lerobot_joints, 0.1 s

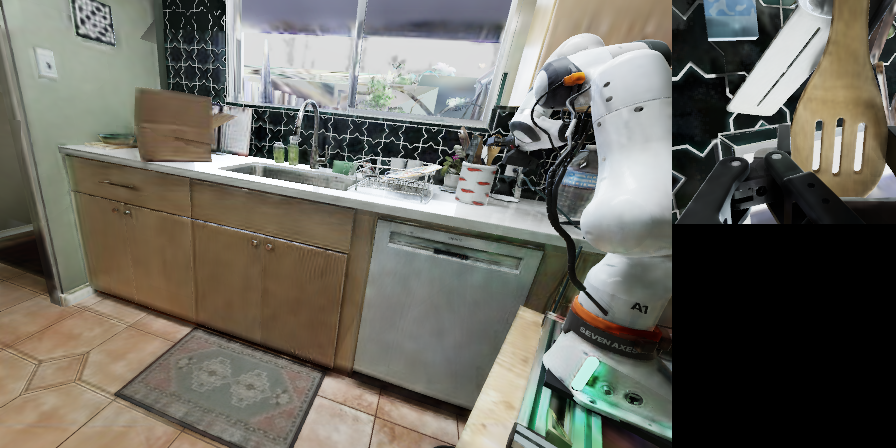R joints -31 26 -35 -90 125 152 -112, 729 444 257, 66 72 -22, -73 68 8, 62. Camera -715 111 284, 73 59 -33, 65 -75 10
{"j1.pos": -31.4, "j2.pos": 26.1, "j3.pos": -34.8, "j4.pos": -90.5, "j5.pos": 124.6, "j6.pos": 151.9, "j7.pos": -111.9, "grip.pos": 71}

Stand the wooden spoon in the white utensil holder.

{"j1.pos": -32.5, "j2.pos": 27.7, "j3.pos": -34.3, "j4.pos": -88.6, "j5.pos": 126.3, "j6.pos": 151.8, "j7.pos": -113.4, "grip.pos": 25}
